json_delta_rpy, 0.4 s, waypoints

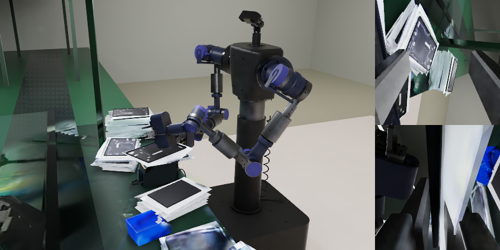R 439 131 238, 73 69 0, 0 0 -100, 8. L 581 137 316, 41 -84 -35, 15 -32 94, 46. Camera 936 1677 930, -32 -88 -34, -94 34 0

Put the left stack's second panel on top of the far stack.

{"right": {"position": {"x": -0.6, "y": -64.6, "z": -10.3}, "rotation": {"roll": -0.2, "pitch": -0.3, "yaw": -8.2}, "grip": 0.00}, "left": {"position": {"x": 2.4, "y": 5.1, "z": -1.5}, "rotation": {"roll": 0.3, "pitch": 0.0, "yaw": 0.4}}}
